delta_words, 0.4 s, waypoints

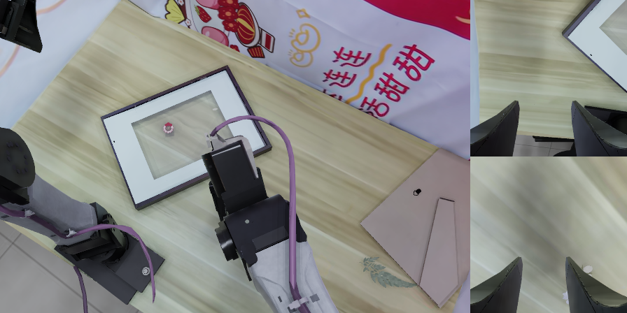R 16 609 87, -7 94 34, 96 -3 28, 35. L -325 429 336, 15 93 33, 92 -1 -40, 42. Camera 699, 0 95 31, 100 0 0

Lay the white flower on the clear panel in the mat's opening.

R right 64 down 4 near 84 tipnear 5 ccw 1 open 1 L right 0 open 1
